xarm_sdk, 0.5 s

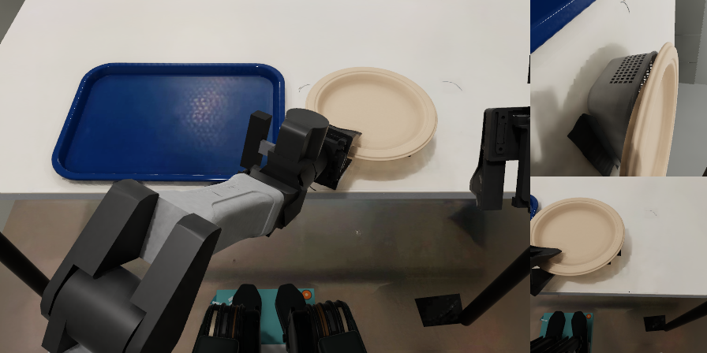R 342 -250 214, 75 -1 -66, 1 -100 2, 73. L 531 -118 57, 79 -42 -44, 38 -22 90, 49. Camera 60 24 625, 59 0 -81, -1 -100 -1
right.set_servo_cartesian([342.3, -250.1, 214.3, 177.9, -48.6, 2.1])
right.set_gripper_position(841)
left.set_servo_cartesian([530.6, -118.2, 57.1, 116.0, -0.9, 61.4])
left.set_gripper_position(565)

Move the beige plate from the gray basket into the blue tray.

right.set_servo_cartesian([342.3, -250.1, 214.1, 177.9, -48.6, 2.1])
left.set_servo_cartesian([529.8, -116.6, 62.2, 116.6, -0.4, 61.9])
left.set_gripper_position(235)
